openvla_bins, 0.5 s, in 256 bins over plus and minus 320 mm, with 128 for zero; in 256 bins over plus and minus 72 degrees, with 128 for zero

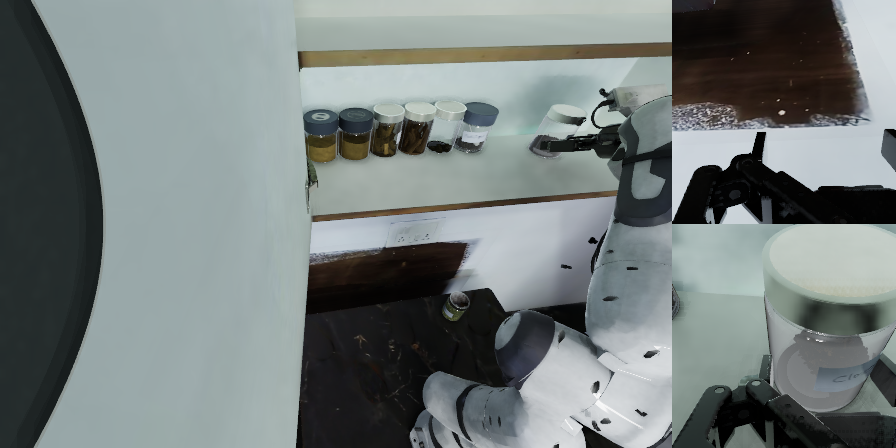R 586 -215 702, -22 -25 94, 97 -18 18, 76. L -354 178 793, -1 27 96, -100 6 -2, 88. Camera 1091, 0 -70 -72

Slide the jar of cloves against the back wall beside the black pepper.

91 120 136 128 105 105 159 128 128 128 128 128 128 255
